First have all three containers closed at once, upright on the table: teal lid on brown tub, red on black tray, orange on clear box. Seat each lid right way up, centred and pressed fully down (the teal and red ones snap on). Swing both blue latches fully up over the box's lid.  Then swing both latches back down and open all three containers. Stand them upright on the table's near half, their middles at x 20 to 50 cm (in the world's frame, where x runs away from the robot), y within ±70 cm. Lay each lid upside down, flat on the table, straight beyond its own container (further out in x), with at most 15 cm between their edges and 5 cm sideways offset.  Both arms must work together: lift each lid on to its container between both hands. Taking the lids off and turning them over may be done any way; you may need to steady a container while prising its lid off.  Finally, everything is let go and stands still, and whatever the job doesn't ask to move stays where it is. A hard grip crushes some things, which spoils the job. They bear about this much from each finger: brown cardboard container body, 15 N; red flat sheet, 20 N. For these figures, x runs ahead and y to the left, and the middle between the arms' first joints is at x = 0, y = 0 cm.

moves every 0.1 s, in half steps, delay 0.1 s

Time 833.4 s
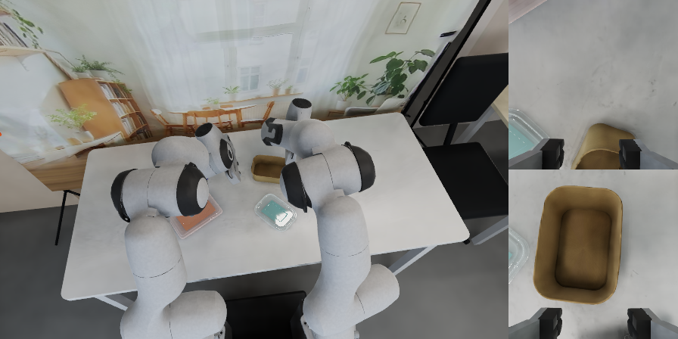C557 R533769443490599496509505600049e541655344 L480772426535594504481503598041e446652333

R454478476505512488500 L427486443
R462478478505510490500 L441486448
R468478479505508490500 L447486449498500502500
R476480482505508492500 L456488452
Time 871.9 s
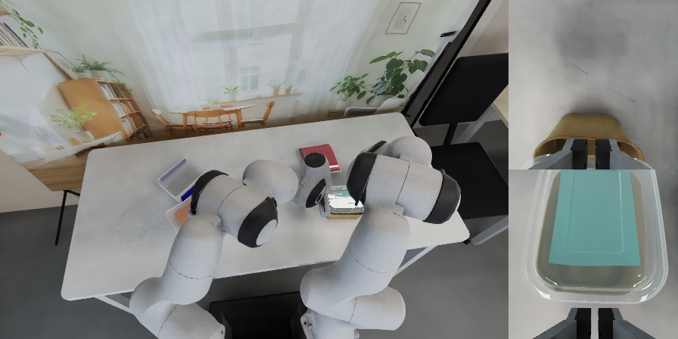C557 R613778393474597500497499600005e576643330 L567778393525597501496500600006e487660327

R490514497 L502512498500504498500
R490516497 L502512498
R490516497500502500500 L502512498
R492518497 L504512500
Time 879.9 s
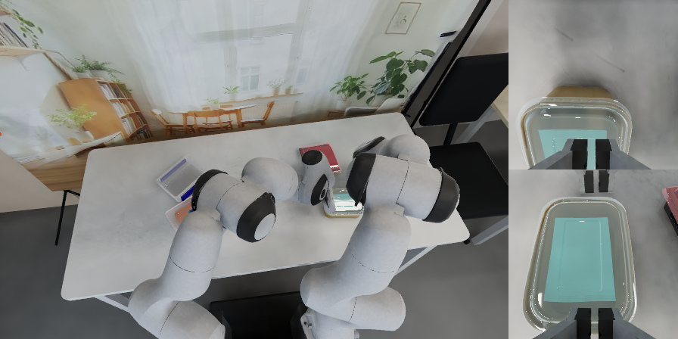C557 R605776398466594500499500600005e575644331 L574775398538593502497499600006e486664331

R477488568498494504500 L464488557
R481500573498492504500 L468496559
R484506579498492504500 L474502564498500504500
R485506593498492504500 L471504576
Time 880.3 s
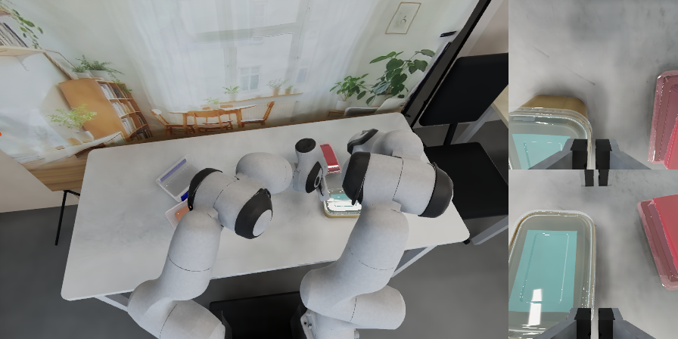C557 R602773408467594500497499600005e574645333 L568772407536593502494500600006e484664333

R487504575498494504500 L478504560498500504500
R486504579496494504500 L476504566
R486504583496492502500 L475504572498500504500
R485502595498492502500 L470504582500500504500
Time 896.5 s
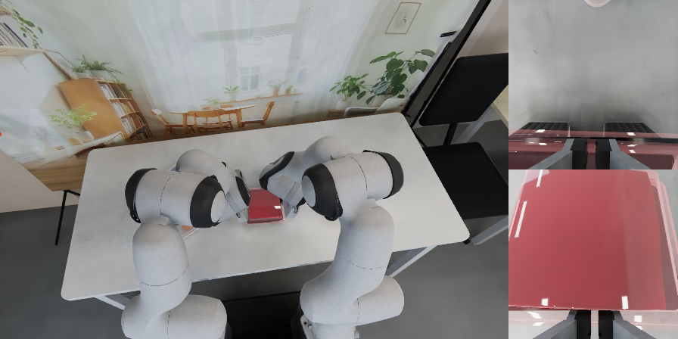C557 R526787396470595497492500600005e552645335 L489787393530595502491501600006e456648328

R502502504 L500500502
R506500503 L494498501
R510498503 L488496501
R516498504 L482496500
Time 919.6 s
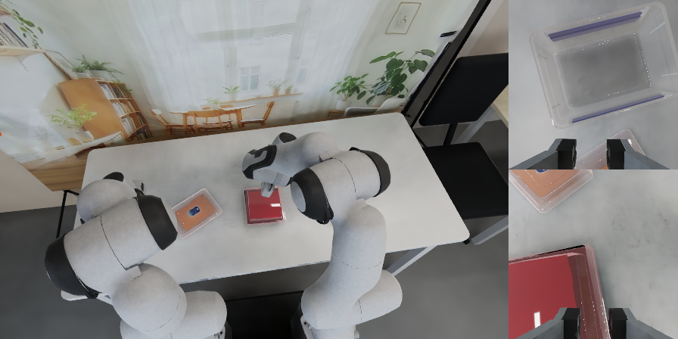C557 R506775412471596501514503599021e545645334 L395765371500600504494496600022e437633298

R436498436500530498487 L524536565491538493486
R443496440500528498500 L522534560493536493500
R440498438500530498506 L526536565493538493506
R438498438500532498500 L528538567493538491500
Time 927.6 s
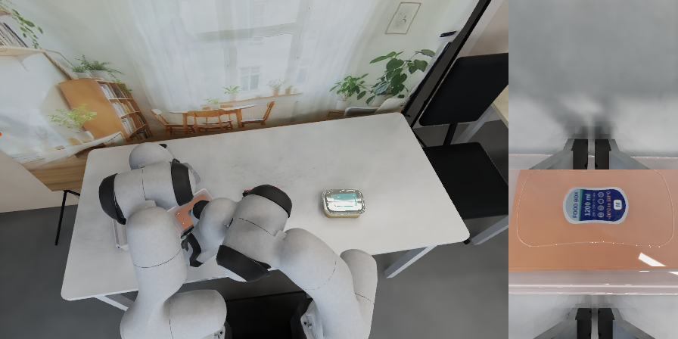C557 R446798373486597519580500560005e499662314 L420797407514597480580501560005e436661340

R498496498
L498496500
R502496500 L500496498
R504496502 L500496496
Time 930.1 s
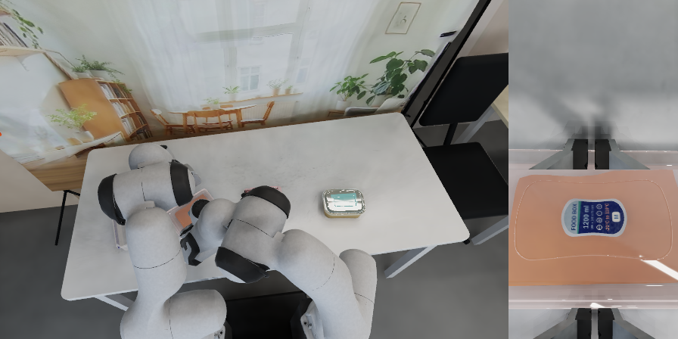C557 R445797374486597520581500559005e498663314 L421797405515597480580500560005e436660339

R482504516 L511504491
R485504515 L511506491
R485504515 L511506491
R485504515 L511506491
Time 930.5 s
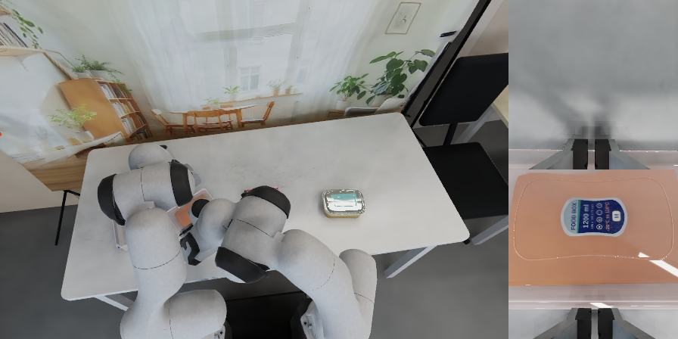C557 R445797374486597519581500559005e498663314 L421797405515597480580500560005e436660339

R485504515 L511506491
R485504515 L513504491
R485504515 L513504491
R485504515 L513504491
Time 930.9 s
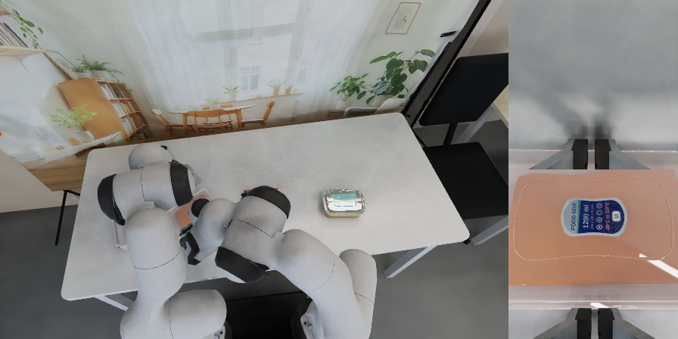C557 R445797374486597519581500559005e498663313 L421797405514597481580500560005e436659339

R487486515 L511486489
R487466515 L511466487
R489448513 L511450485
R489430513 L512438483
R489438511 L512452481
R491450509 L512470479492500499500
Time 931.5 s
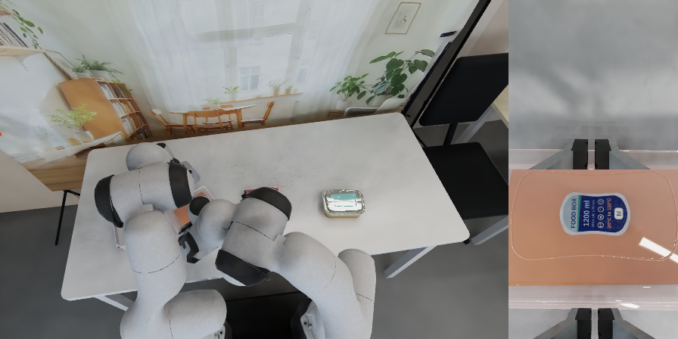C557 R445795375487597519580499560005e499661312 L421792406514598483580499560005e436656336

R491464507 L512488477492500499500
R491474507 L512500477490500499500
R491478509 L512504479490500499500
R491478509 L512506481490500499500
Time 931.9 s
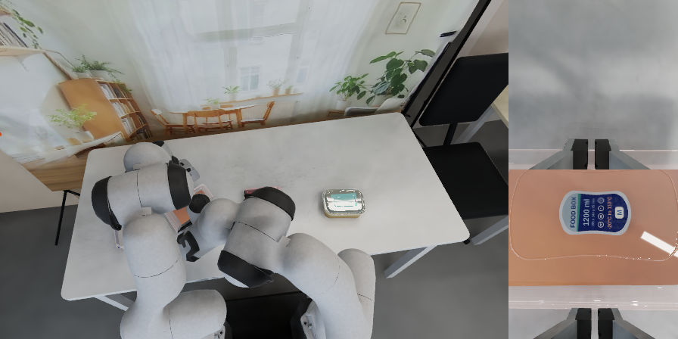C557 R445791375487597518580499560005e500659311 L421787406514598484580498560005e437654334

R491478511 L512504483492500499500
R489478511 L512504483492500499500
R489450513 L509474485492500499500
R487420515 L509446487492500499500
R485390515502498504500 L506414484492498499500
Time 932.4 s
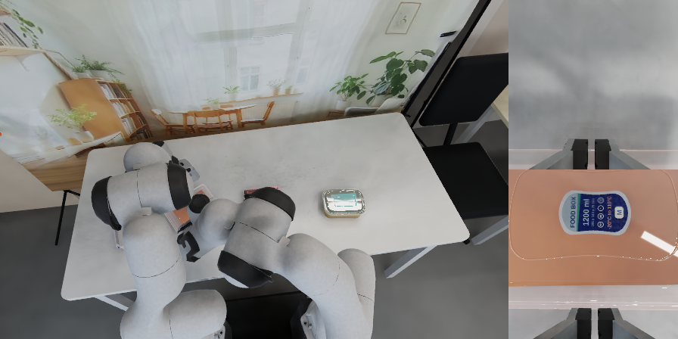C557 R445791375488598518580499560005e500659310 L421787406514598484580498560005e437653334

R483368512501496506500 L502392480490496499500
R469372507501482506500 L475398465490482499500
R457384504501470506500 L452412451490470501500
R447418505502460504500 L433446439490458501500
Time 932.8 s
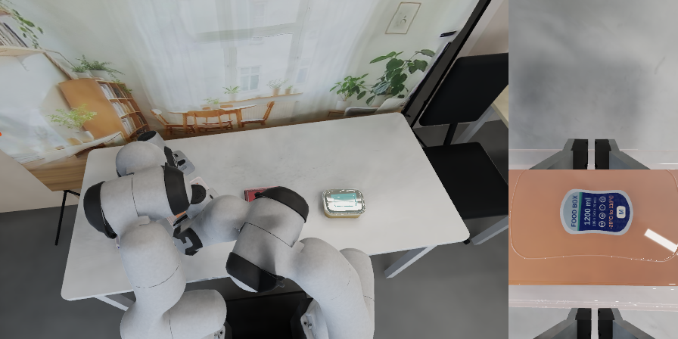C557 R443779376487598518579499562005e506652307 L419774407516598485579497561005e437647327

R443446507502454502500 L426474435490452499500
R451470511502462502500 L445492446490460499500
R448482515502460502500 L446500451492460497500
R442488519502456502500 L446502455492458499500
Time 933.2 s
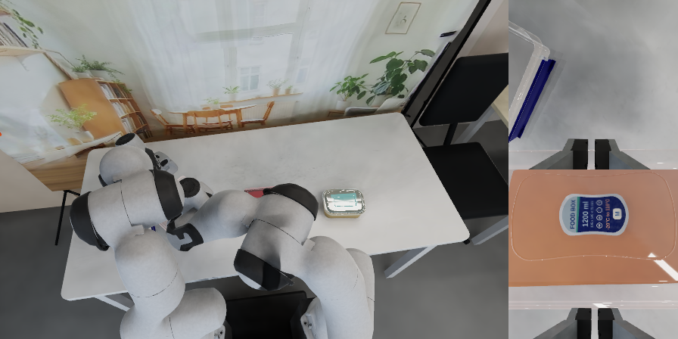C557 R436769374482597514564500577005e510648307 L405767399518597487564498577005e435643320

R450490521502464502500 L457500464494464499500
R439494524504462502500 L449498463494460499500
R431496524504458502500 L444498460496456500500
R440498522502464502500 L455498468496464500500
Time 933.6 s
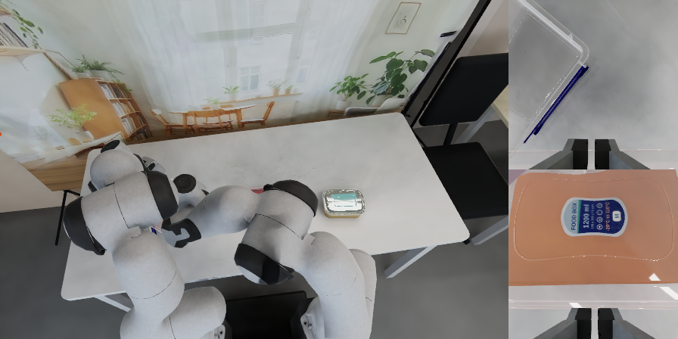C557 R431768375480597511549500587005e510649310 L396767393521597489550499587005e432643319

R429500523502460502500 L449498465496460500500
R423500525502456502500 L443498462498456500500
R433500524502464502500 L458498472498464500500
R425500523502462502500 L453498467498460500500
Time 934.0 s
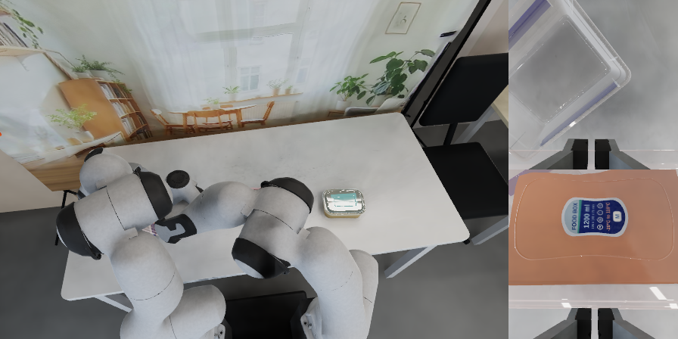C557 R426768376478597507535501594005e509651313 L388767388523597492535499594005e430642317

R418500522502456502500 L447498465498456502500
R430500519502464502500 L462498474498464502500
R422500521502462504500 L455498470498460502500
R414500520502456504500 L451498467498456500500
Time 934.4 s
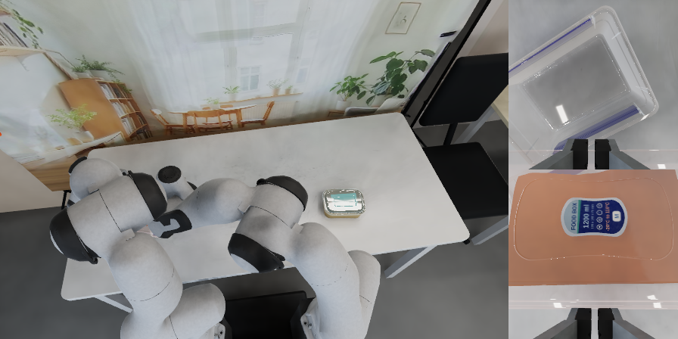C557 R417768377478597503515500599005e506656317 L378768382524597497515499599005e427642315

R402500521502450504500 L442498460498450500500
R392500520500446504500 L434496457498446500500
R388504519500446504500 L436498460498446500500
R392506518500450504500 L443500466498450502500
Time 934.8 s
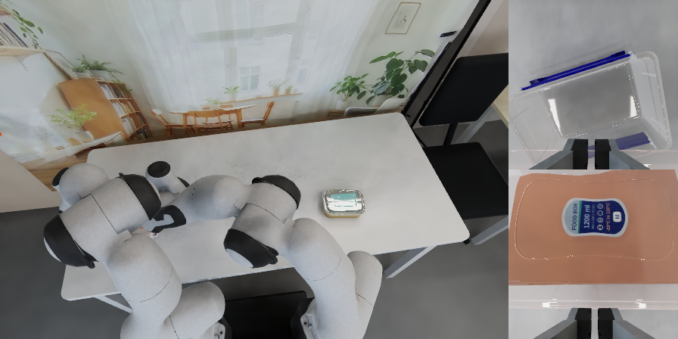C557 R408768379478597498492500600005e503661321 L368768374525597502492500600005e425642314

R406508517500460504500 L458500478498458502500
R422518515500470504500 L471512491498468502500
R437524512500476504500 L484520500498476500500
R447526509500482504500 L491526505498482500500
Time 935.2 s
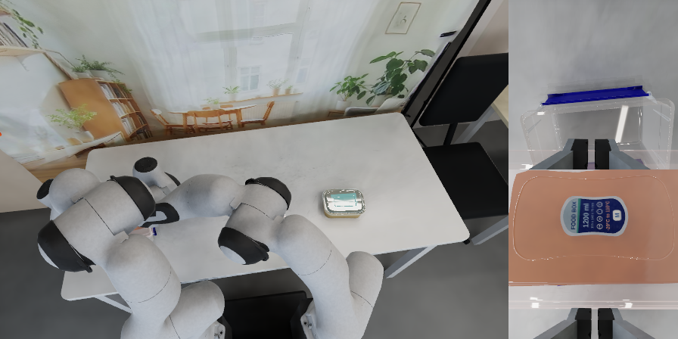C557 R399769380479598494475500597005e500669324 L361768369524597507475500597005e423642312

R451522505499486506500 L493530507498486500500
R455514504499488506500 L495530510496488500500
R462508502499492506500 L497526512496492500500
R470504501497494506500 L499524514496494500500
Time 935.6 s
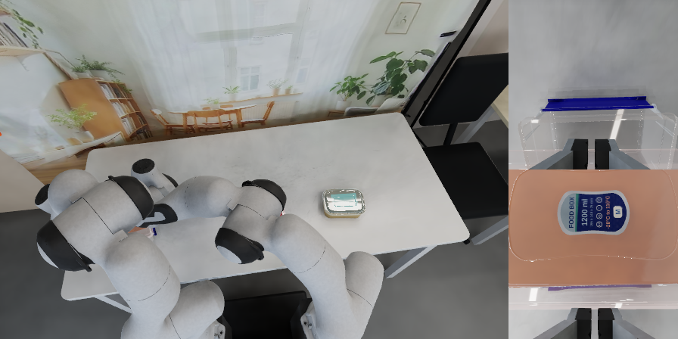C557 R396774381480598493468500595005e497675327 L359770367523597509468499595005e421643313

R474502502497496506500 L498522516
R478500502497496506500 L498522516
R480502502499496506500 L494524516
R480502502499496506500 L493524515
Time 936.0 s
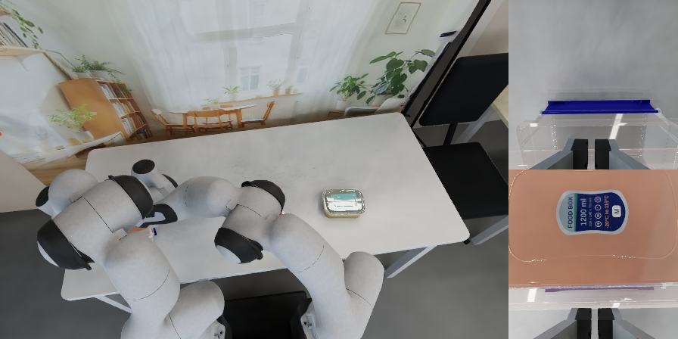C557 R395775381480598492467501594005e497676327 L359771366523597509467499594005e421643314

R480500502499498506500 L492522517
R480498502499498506500 L492518517
R480496504499498506500 L490514519
R478494504499498506500 L490512519
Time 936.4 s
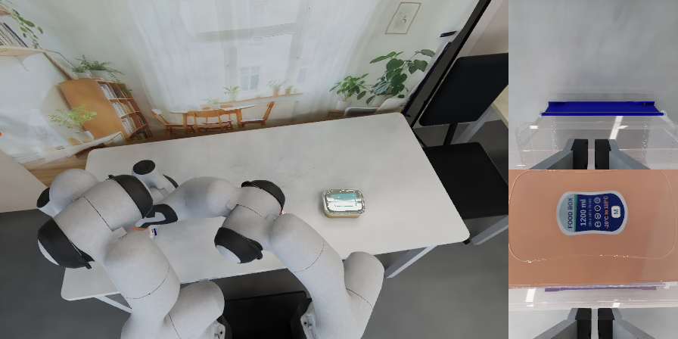C557 R396776381480598492467501594005e497677327 L359773366524597508466500594005e421644314

R478494504499498506500 L490512519
R480496502 L492512519
R484498500 L496510516
R486498499 L501508512
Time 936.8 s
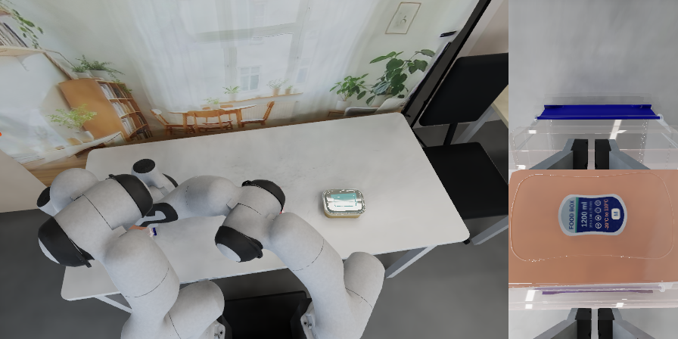C557 R395776382479597491467501594005e497677328 L358774367523597508466500594005e420645315

R488498497 L501504510
R488498497 L501502510
R488496497 L501502510
R488502497 L501508510
R488506497 L499512510
R488510499 L499516510
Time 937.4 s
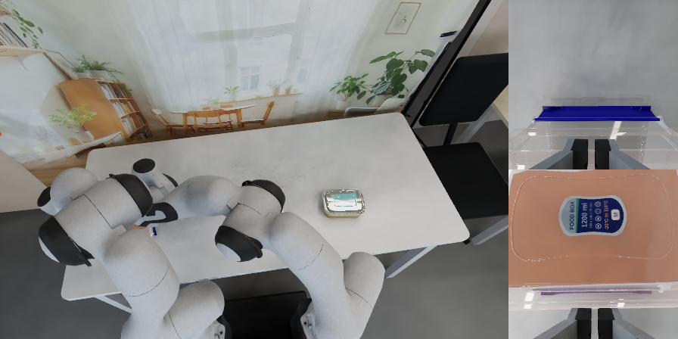C557 R394776382478597491467501594005e497678329 L357774367522597508466500594005e420645316

R486514499 L497520510
R486514501 L497520510500502500500
R486516501 L495520510
R486516501 L495522510
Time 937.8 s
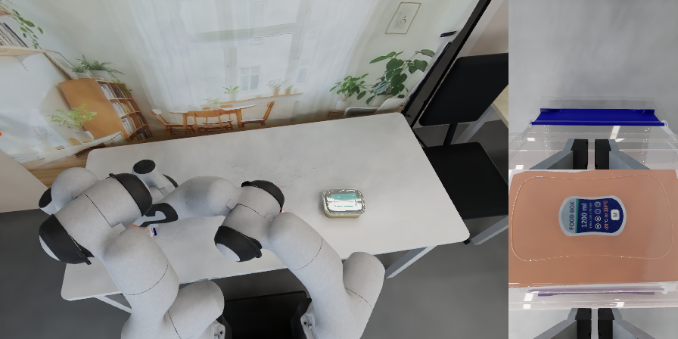C557 R394778382479597491467501594005e496679329 L357776367523597508465500594005e419646317

R486516499 L495522510
R486516499 L497522508
R488516499 L497524508
R488516499 L497524510
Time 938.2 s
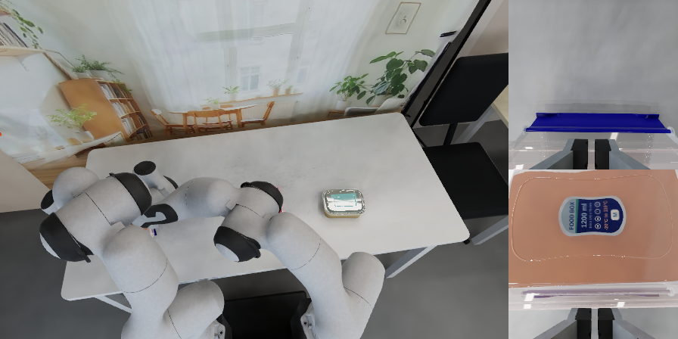C557 R394780382479597491467502594005e496681329 L357779367522597508465501594005e418647318

R488518501 L497524510
R488516501 L497520510
R488516499 L499518508
R496514502 L493514505
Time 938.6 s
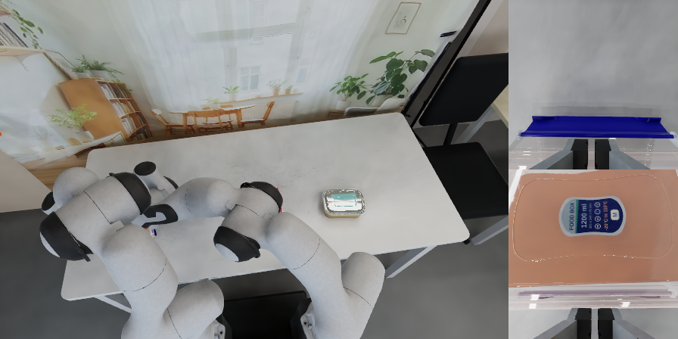C557 R394782382479597491467502594005e495682330 L357781367522597508465500594005e417648319

R502506504 L488510503
R504500504 L482504504
R509496507 L478500502
R517496508 L472498499
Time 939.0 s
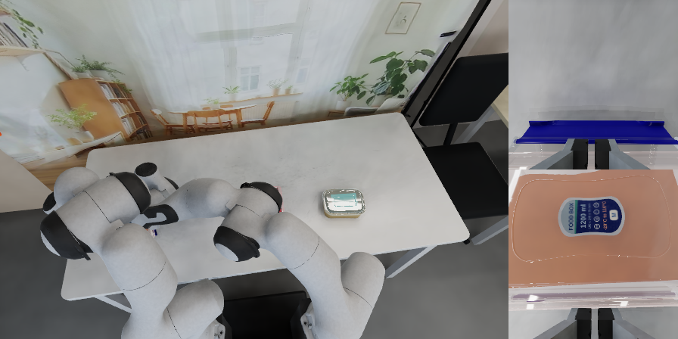C557 R394783383478597491467501594005e495683330 L357782367523597508465501594005e417649320

R523498508 L468496497
R524498506 L470498497
R522500502 L474498500
R520498500 L478500500
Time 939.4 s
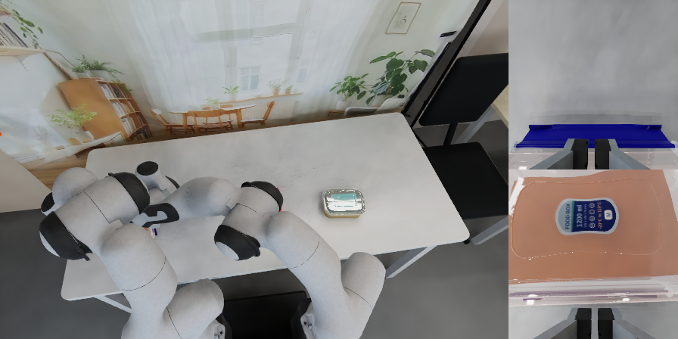C557 R394782384477597491467501594005e496683331 L355782366522597508465500594005e416649320

R520498498 L482500500
R520498498 L482500500
R520498498 L482498500
R520498496 L484498500
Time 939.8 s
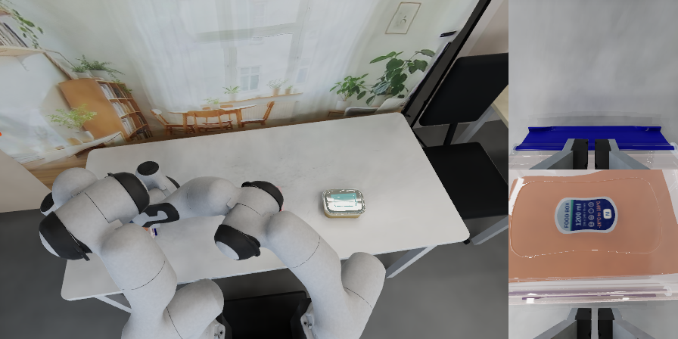C557 R394783384477597491466501594005e496682331 L355782367522597508465500594005e416649320

R516496496 L486498499
R511496495 L492500499
R506496497 L496500498
hold
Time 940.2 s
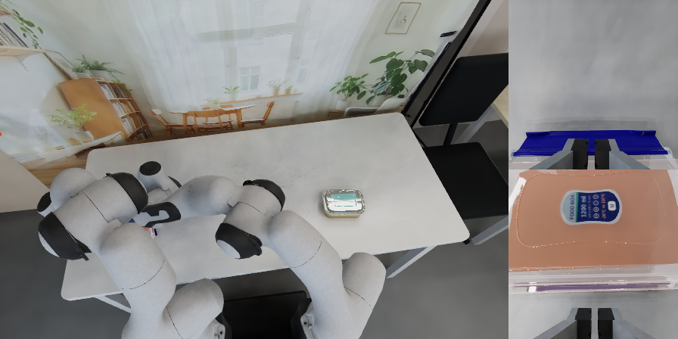C557 R396782384477597491466501594005e497680331 L353782367523597508466500594005e415650320

hold
R498504502
R498504504
R496504504
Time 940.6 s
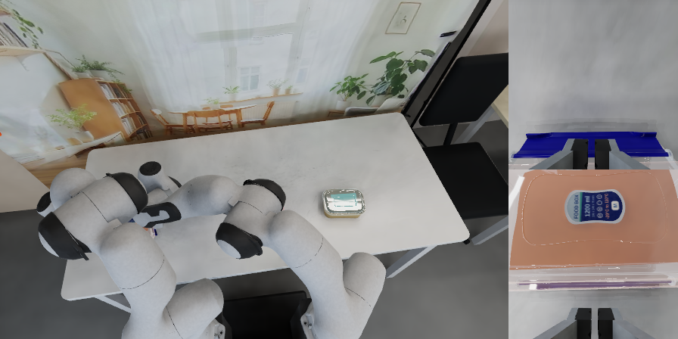C557 R397782383478597491466501594005e497680331 L352782367523597508466500594005e415650320

R496502504
R496502502
R496502502
R496502502
R496502502
R496502502
R496502502
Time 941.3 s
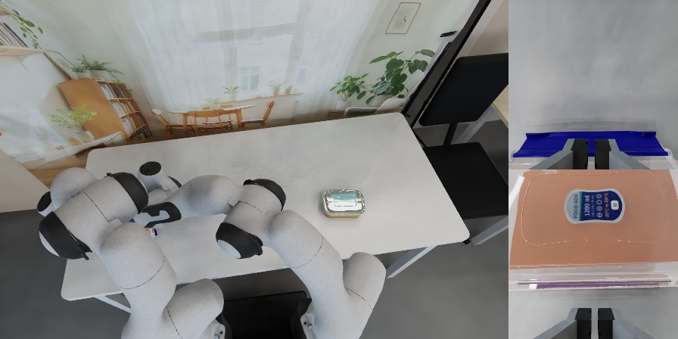C557 R397782384478597491466501594005e497680331 L353782367523597508466500594005e415650321

R496502502
R496502502
R496504502
R500506504497502508520 L500500498503500490518
R502508504494500516520 L500500498506498480518
R506510503492500521510 L496500498510496475526
R514510501490498525500 L488502503515494471515
